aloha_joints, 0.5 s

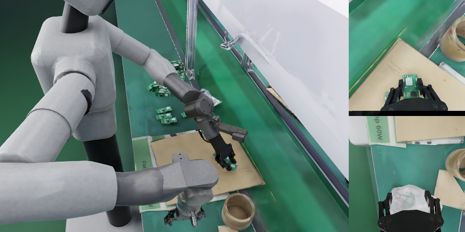R joints 60 106 -81 -113 13 2 67, 232 -423 142, 0 20 -98, 100 0 0, 72. L joints -52 -3 78 -67 -75 43 31, 464 -205 51, 44 -45 -78, -71 -70 1, 31. Camera 131 -784 869, 15 73 -67, 98 -20 0
[-0.915, -0.055, 1.365, -1.178, -1.317, 0.751, 0.548, 0.43, 1.051, 1.857, -1.416, -1.968, 0.227, 0.038, 1.173, 1.00]

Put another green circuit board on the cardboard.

[-0.940, -0.121, 1.398, -1.063, -1.282, 0.718, 0.473, 0.28, 1.051, 1.857, -1.416, -1.968, 0.227, 0.038, 1.173, 1.00]
